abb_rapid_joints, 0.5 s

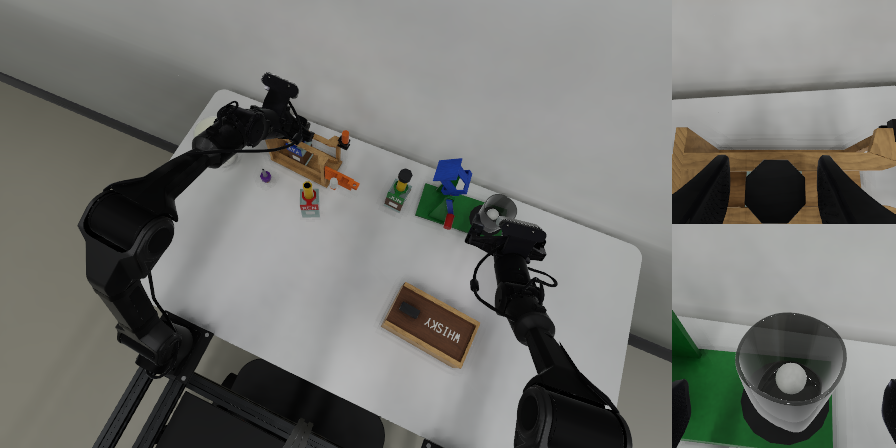R joints 7 115 -59 -8 -20 5, 508 -232 108, 84 16 -52, 18 -98 0, 99. L joints -3 111 -84 -4 26 4, 525 271 162, 65 -7 -76, -8 -100 2, 42. Camera 109 -19 869, 31 14 -94, 42 -91 0
T_ROB_R: MoveAbsJ [6.9,114.5,-58.9,-8.3,-20.2,5.2], vmax, fine, tool0;
T_ROB_R: g_MoveTo 98.9;
T_ROB_L: MoveAbsJ [-3.5,111.2,-84.5,-3.8,25.6,4.1], vmax, fine, tool0;
T_ROB_L: g_MoveTo 41.9;

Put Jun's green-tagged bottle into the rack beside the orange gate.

T_ROB_R: g_MoveTo 99.8;
T_ROB_L: MoveAbsJ [-5.2,106.4,-83.2,-1.7,30.5,1.3], vmax, fine, tool0;
T_ROB_L: g_MoveTo 42.0;
